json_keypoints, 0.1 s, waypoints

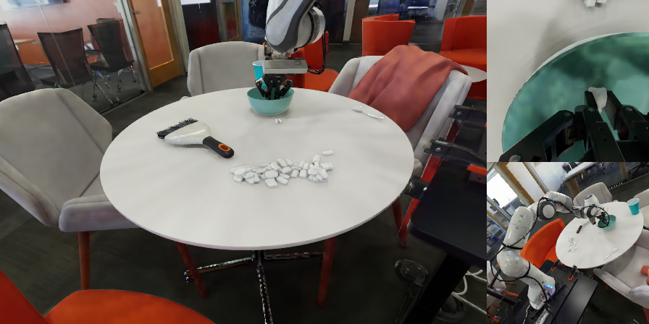R 737 -82 31, 13 -2 -99, 66 74 8, 16. Camera 184 625 371, 60 -58 -55, -73 -68 -7
{"arm": {"points": [721.3, -79.9, 150.0, 725.4, -95.2, 29.7, 749.5, -68.2, 32.6]}}

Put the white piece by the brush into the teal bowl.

{"arm": {"points": [719.5, -78.7, 153.2, 728.7, -88.6, 33.5, 742.2, -73.7, 35.0]}}
